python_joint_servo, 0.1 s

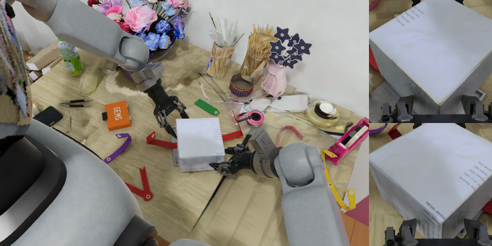R joints -48 44 -4 103 9 -30 -60, 408 -85 74, 12 69 -72, 98 -18 0, 61. L joints 148 53 -66 -85 -66 -14 39, 436 56 75, -12 -69 -71, -99 17 0, 62. Camera -14 -225 848, 50 31 -81, 52 -85 0
right.servo_j([-0.837, 0.765, -0.071, 1.798, 0.153, -0.515, -1.051])
right.gripper.move(0.061)
left.servo_j([2.584, 0.918, -1.149, -1.488, -1.151, -0.246, 0.676])
left.gripper.move(0.062)

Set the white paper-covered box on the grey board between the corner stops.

right.servo_j([-0.792, 0.792, -0.106, 1.768, 0.152, -0.514, -1.057])
right.gripper.move(0.060)
left.servo_j([2.592, 0.914, -1.151, -1.460, -1.160, -0.263, 0.701])
left.gripper.move(0.060)
